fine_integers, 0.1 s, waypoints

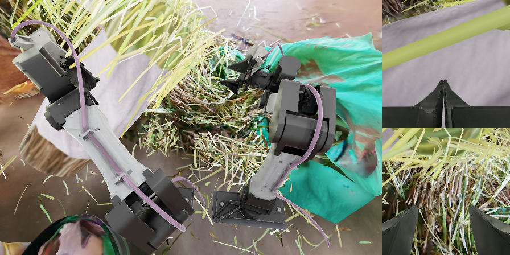R 412 -48 285, 39 92 0, 91 -39 12, 63. L 282 355 410, 86 39 -33, 48 -83 29, 0. Camera -85 2 842, 45 8 -89, 10 -99 -4
41244,-4846,28538,-14598,-11003,-15874,6293,28166,35480,41050,-23491,-9035,-17738,0

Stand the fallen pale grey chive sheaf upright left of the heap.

42900,-2921,26448,-15144,-9273,-14331,5152,27591,34732,38212,-24340,-9455,-16852,0
